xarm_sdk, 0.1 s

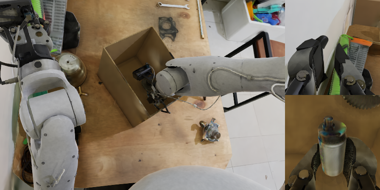R 389 -116 47, 1 -6 -100, 51 -86 5, 29. L 487 304 419, 95 31 0, 31 -95 0, 8. Camera 151 192 848, 29 -30 -91, -9 -96 28
right.set_servo_cartesian([388.8, -115.6, 46.8, 176.8, 1.0, 30.5])
right.set_gripper_position(203)
left.set_servo_cartesian([487.3, 304.3, 419.0, -118.7, -90.0, -43.2])
left.set_gripper_position(53)

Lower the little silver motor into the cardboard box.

right.set_servo_cartesian([387.9, -115.9, 37.5, 176.8, 1.1, 30.5])
right.set_gripper_position(0)
left.set_servo_cartesian([487.2, 304.4, 418.9, -146.9, -90.0, -15.0])
left.set_gripper_position(48)
